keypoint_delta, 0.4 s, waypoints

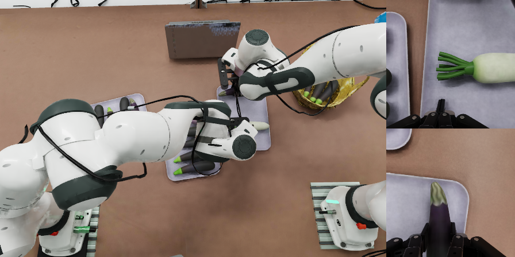R 176 987 512, -5 100 1, -13 -1 99, 33. L 133 1007 290, -1 94 34, 100 0 2, 0. Camera 1025, 0 95 32, 100 0 0

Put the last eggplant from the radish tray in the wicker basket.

R567403485496499530504501464 L501507499505500500496500500
